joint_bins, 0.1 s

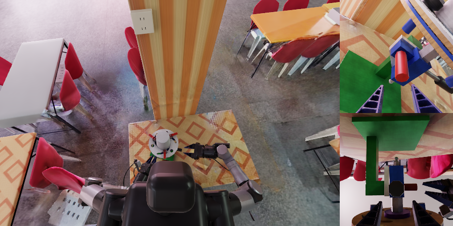R joints -15 -51 26 -87 -118 54 -3, 341 -124 169, 19 83 -52, -97 22 -1, 39. L joints -23 52 -94 -110 -79 69 -74, 302 109 156, 92 -36 -18, -15 -73 67, 37. Camera 37 -32 1314, 48 2 -88, 0 -100 -2

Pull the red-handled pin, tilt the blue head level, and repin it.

128 128 128 128 128 128 128 97 128 127 128 128 128 128 128 94
